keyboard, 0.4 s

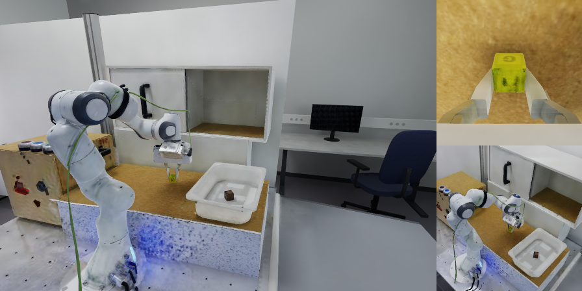R -241 513 1092, -2 99 -13, 99 0 -14, 36. Camera 561, 0 29 96, 100 0 0

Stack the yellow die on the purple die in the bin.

> w1 x36
